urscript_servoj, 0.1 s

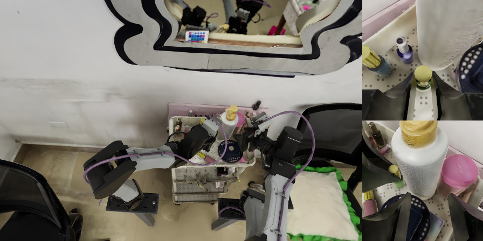R joints -20 40 33 -21 -53 -25, 249 -186 307, 77 57 -28, 60 -80 4, 51. L joints -55 82 37 23 -14 -6, 268 -81 231, 72 -60 -36, -64 -77 1, 20. Camera -158 41 1016, 53 1 -85, 6 -100 2
servoj([-0.3461, 0.6969, 0.5821, -0.3664, -0.9320, -0.4367]) # right
rq_move(104) # right
servoj([-0.9529, 1.4272, 0.6488, 0.4016, -0.2412, -0.1013]) # left
rq_move(197) # left

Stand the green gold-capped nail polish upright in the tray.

servoj([-0.3461, 0.6969, 0.5821, -0.3664, -0.9320, -0.4354]) # right
rq_move(103) # right
servoj([-0.9617, 1.4337, 0.6283, 0.4358, -0.2561, -0.0843]) # left
rq_move(234) # left
